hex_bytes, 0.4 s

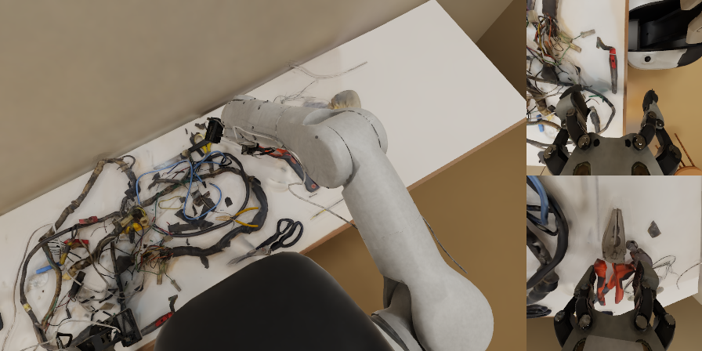R -26 967 419, 6 97 23, 21 -24 95, 68. L -313 901 -117, 37 91 21, 49 0 -87, 99. Camera 1006, 0 95 30, 100 0 0

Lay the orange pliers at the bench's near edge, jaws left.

80585A69E800800800C4B8008008008008008002BF
